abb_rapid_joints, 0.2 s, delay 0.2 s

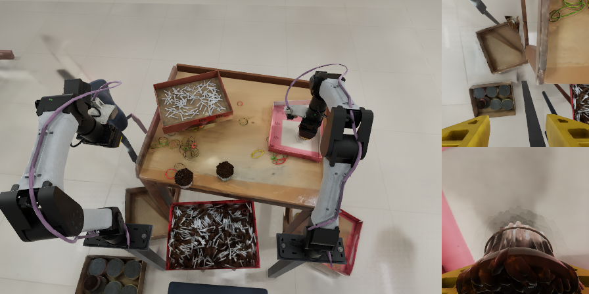R joints -3 129 108 -73 0 -72, 421 -330 56, -6 0 -100, 93 -35 -5, 50. L joints 11 72 71 -75 4 15, 242 346 191, 25 -2 -97, -8 -100 0, 40. Camera -177 -38 881, 52 4 -85, 7 -100 0
T_ROB_R: MoveAbsJ [-2.5,128.7,108.1,-72.7,0.2,-71.9], vmax, fine, tool0;
T_ROB_R: g_MoveTo 50.2;
T_ROB_L: MoveAbsJ [11.2,72.5,70.8,-74.5,4.0,15.3], vmax, fine, tool0;
T_ROB_L: g_MoveTo 39.8;

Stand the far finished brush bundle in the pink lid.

T_ROB_R: MoveAbsJ [-2.9,127.8,103.3,-66.0,0.2,-72.9], vmax, fine, tool0;
T_ROB_R: g_MoveTo 32.2;
T_ROB_L: g_MoveTo 40.5;
